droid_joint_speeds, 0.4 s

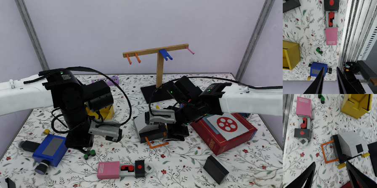R joints 48 96 69 -33 -13 -46, 245 -69 116, 16 50 -85, 97 7 23, 69. L joints -55 89 79 -80 0 33, 151 181 156, 0 1 -100, -100 -4 0, 30. Camera -166 0 647, 76 2 -65, 1 -100 -1

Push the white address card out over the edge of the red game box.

[-0.26, 0.01, 0.17, -0.29, 0.15, -0.38, 0.25, -0.17, 0.34, 0.13, 0.18, -0.01, -0.19, 0.68]
